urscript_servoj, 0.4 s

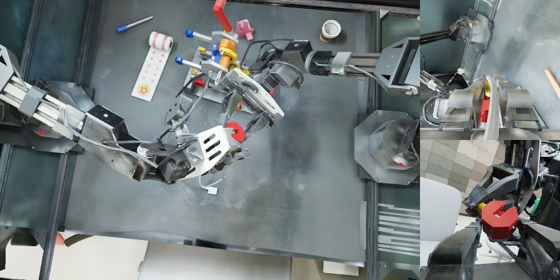R joints -21 22 19 107 100 -153, -56 -14 276, -86 37 34, 49 79 37, 42. L joints -23 3 1 42 52 -157, -98 -35 286, 26 -73 -63, -34 54 -77, 7. Camera -196 22 919, 19 1 -98, 9 -100 1
servoj([-0.3695, 0.3796, 0.3283, 1.8740, 1.7482, -2.6738]) # right
rq_move(74) # right
servoj([-0.3986, 0.0507, 0.0167, 0.7321, 0.9041, -2.7455]) # left
rq_move(227) # left

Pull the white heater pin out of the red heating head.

servoj([-0.3803, 0.3771, 0.3313, 1.8825, 1.7371, -2.6755]) # right
rq_move(255) # right
servoj([-0.4503, 0.0878, -0.0321, 0.7305, 0.9226, -2.7636]) # left
rq_move(247) # left
